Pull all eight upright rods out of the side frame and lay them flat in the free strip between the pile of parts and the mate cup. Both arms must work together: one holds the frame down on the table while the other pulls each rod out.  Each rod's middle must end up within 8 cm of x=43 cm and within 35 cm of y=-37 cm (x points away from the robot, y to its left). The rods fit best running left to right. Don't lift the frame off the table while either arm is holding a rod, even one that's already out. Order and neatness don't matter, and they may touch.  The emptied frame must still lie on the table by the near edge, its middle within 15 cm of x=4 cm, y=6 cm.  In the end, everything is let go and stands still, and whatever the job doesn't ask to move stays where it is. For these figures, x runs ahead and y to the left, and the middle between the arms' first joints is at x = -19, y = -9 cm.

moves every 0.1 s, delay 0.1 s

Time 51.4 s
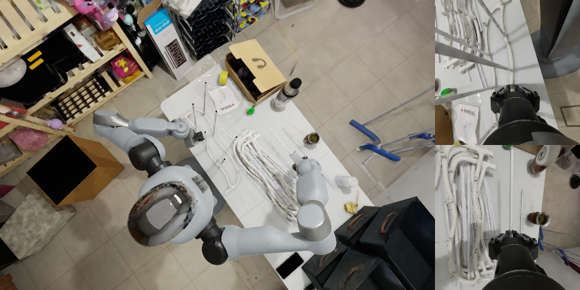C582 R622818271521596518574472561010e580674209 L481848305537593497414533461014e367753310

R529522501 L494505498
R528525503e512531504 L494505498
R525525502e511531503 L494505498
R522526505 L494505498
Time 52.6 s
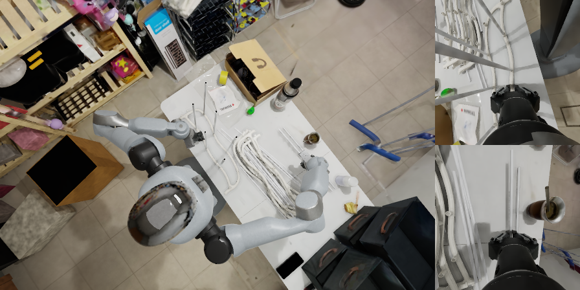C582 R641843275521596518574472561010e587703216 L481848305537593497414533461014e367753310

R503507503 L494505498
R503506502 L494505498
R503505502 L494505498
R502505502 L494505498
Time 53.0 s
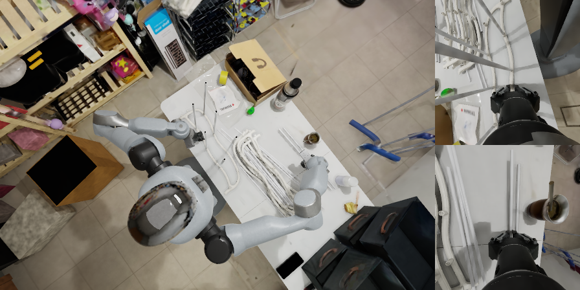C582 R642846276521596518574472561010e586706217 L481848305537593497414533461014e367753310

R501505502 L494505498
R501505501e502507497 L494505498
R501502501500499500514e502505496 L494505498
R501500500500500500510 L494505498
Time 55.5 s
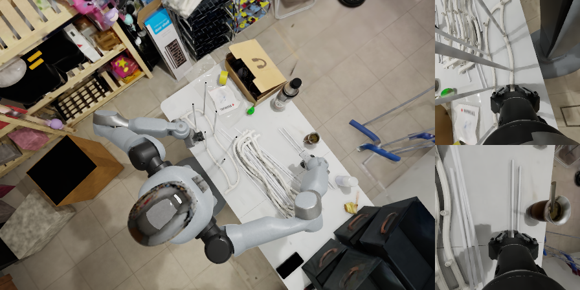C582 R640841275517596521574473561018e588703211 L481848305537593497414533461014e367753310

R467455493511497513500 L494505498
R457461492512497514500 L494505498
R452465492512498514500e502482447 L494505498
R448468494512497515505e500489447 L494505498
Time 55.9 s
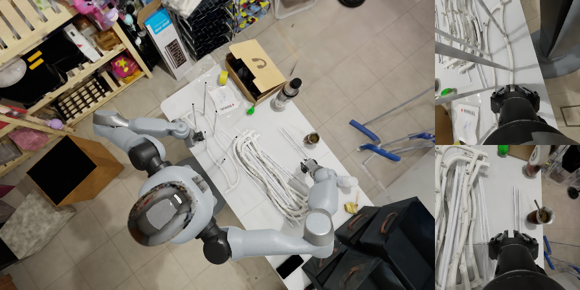C582 R625825271497593537577478560018e589692193 L481848305537593497414533461014e367753310

R448468494512497515505 L494505498
R449467494512497515508 L494505498
R449467494512497515505 L494505498
R450467494512498514508 L494505498
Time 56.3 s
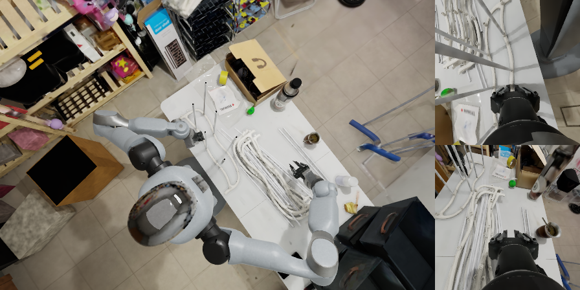C582 R604812268476583551578485561026e588689174 L481848305537593497414533461014e367753310

R450467494512498514506 L494505498
R449467493512497515508e491511457 L494505498
R450468493512497515506e490515458 L494505498
R451467494513497515507 L494505498
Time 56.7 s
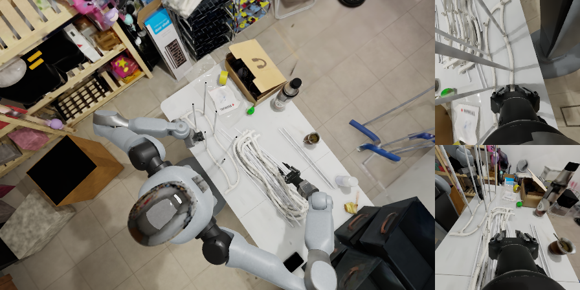C582 R584799265458566563578491562035e584692157 L481848305537593497414533461014e367753310

R450467494512497515505 L494505498
R457474495510498512506 L494505498
R463479495508498510500 L494505498
R467483495507498509500 L494505498
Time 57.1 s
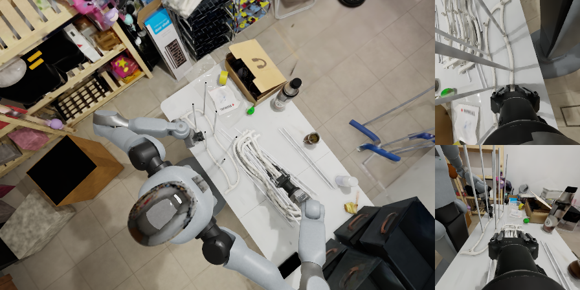C582 R566788263445547569577496564042e581697146 L481848305537593497414533461014e367753310

R466488495507498509500 L494505498
R464492494507498509500 L494505498
R464494493507499509500e495517487 L494505498
R464497494507499510500e496519489 L494505498
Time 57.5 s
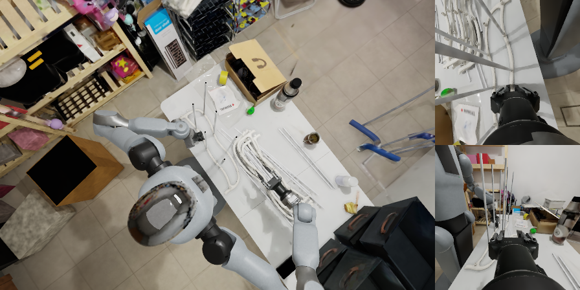C582 R553784260439533572576498565043e579701142 L481848305537593497414533461014e367753310

R463498494507498510500 L494505498
R465499495506498509500 L494505498
R465499495506498509500 L494505498
R464499494507498509500e500519499 L494505498
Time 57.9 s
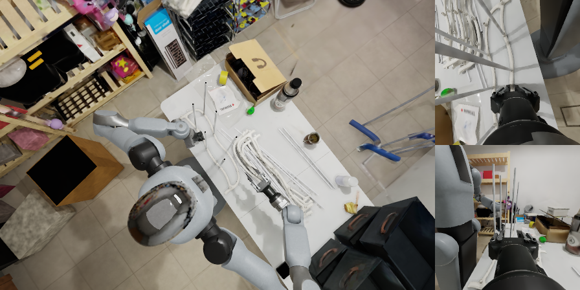C582 R539783258434517573574501567043e579707140 L481848305537593497414533461014e367753310

R466500494506498509500e500521498 L494505498
R480499497504500506500 L494505498
R484500498502500503500 L494505498
R483499499502499503500 L494505498
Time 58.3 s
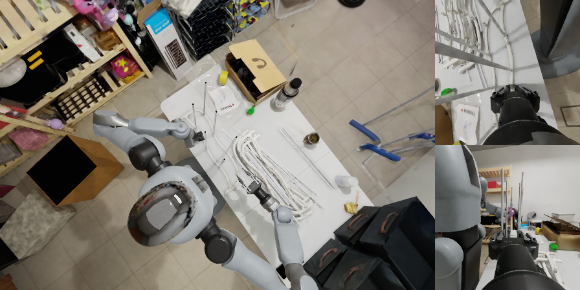C582 R529783256432507573573503568043e579713140 L481848305537593497414533461014e367753310

R482499498502499503500 L494505498
R485500498e499506499 L494505498
R488499498501500502500e498506498 L494505498
R492498500 L494505498
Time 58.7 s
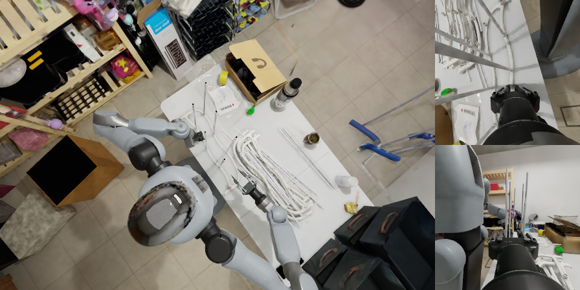C582 R523783255431503572572503569043e579714141 L481848305537593497414533461014e367753310

R493499500501500502500 L494505498
R494498500 L494505498
R494499500 L494505498
R494499500 L494505498
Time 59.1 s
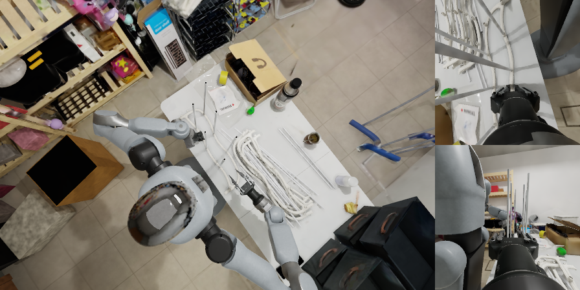C582 R521783255431502572572504569043e579715141 L481848305537593497414533461014e367753310

R494499499501499501500 L494505498
R496500499 L494505498
R498500500 L494505498
L494505498
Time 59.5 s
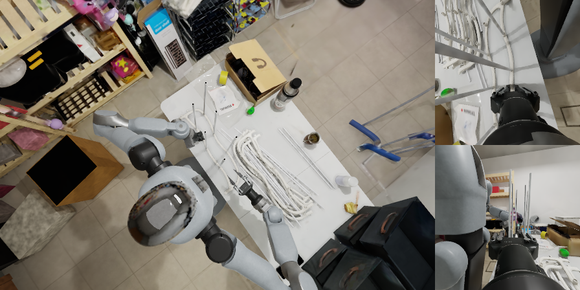C582 R519783254430501572572504570043e580716142 L481848305537593497414533461014e367753310

L494505498
L494505498
L494505498
L494505498
L494505498
L494505498
L494505498
L494505498
L494505498
L494505498
L494505498
R490500511500501500493 L494505498
R479500521500502500493 L494505498
R472498523500501501488 L494505498
R472499523500500501491 L494505498
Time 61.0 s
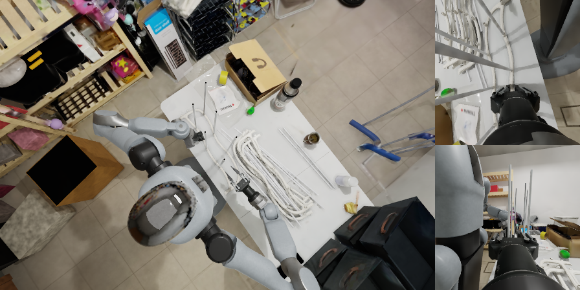C582 R513783261432501573573503568035e582718146 L481848305537593497414533461014e367753310

R479499518500500501486 L494505498
R484499512500499501490 L494505498
R493500505500500500474e506499513 L494505498
R497499501500500500478e503497507 L494505498
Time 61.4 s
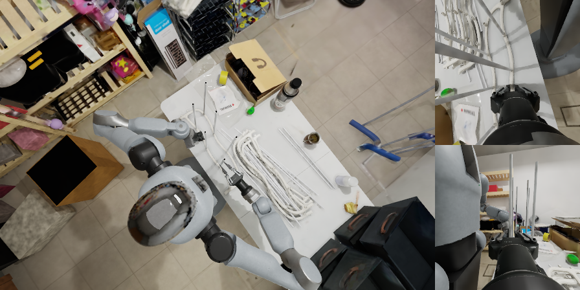C582 R507783267432501573573504568013e585720152 L481848305537593497414533461014e367753310

R499500499500500500488 L494505498
R500500499500500500492 L494505498
R500501500500500500492 L494505498
R500501500500500500492 L494505498
R500496500 L494505498
R501492500 L494505498
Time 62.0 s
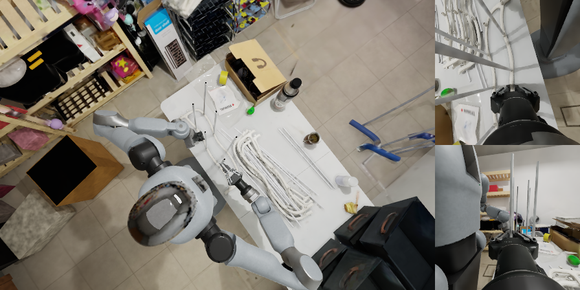C582 R506783267432501573573504568010e585718153 L481848305537593497414533461014e367753310

R502479500 L494505498
R501466501 L494505498
R500445503503500502492 L494506498
R501441502 L494505498
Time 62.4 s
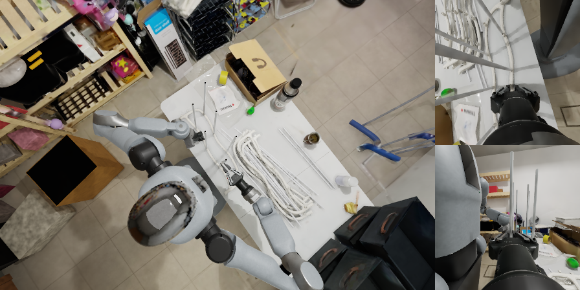C582 R507771267432501573573505568010e583714148 L481848305537593497414533461014e367753310

R501462501 L494505498
R500485500 L494505498
L494505498
L494505498
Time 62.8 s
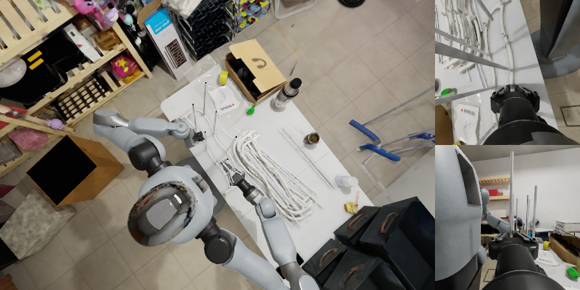C582 R507762267432500573573504568010e579710140 L481848305537593497414533461014e367753310

L494505498
L494505498
L494505498
L494505498
L494505498
L494505498
L494505498
L494505498
L494505498
R514498499498501497492 L494505498
R529496497495501495492 L494505498
R531495498497502495492 L494505498
R533498500496502493492 L494505498
R536501501493502491492 L494505498
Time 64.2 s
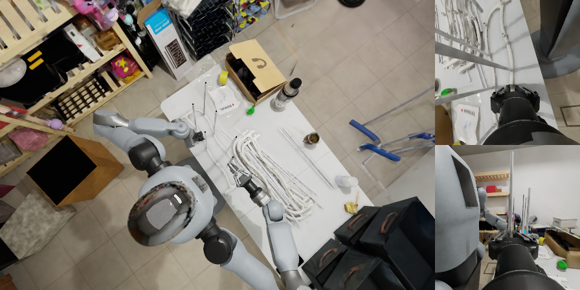C582 R517761266432510573574505567010e574708134 L481848305537593497414533461014e367753310

R540500503494502490492 L494505498
R539502503494502490492 L494505498
R540504503494502490492 L494505498
R539504503494502490492 L494505498
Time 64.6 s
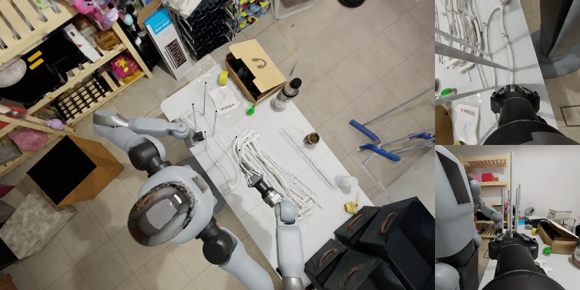C582 R532763266436526572575501566010e571707130 L481848305537593497414533461014e367753310

R539507504493503490492 L494505498
R538508504493502490492 L494505498
R537508504493501491492 L494505498
R538510505493502490492 L494505498
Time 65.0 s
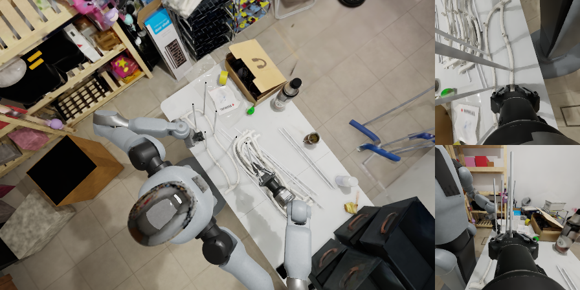C582 R547767267443542570577499564010e572704132 L481848305537593497414533461014e367753310

R538512505493502490492 L494505498
R536511505493502491492 L494505498
R536512505493502491492 L494505498
R535513505493501490492 L494505498
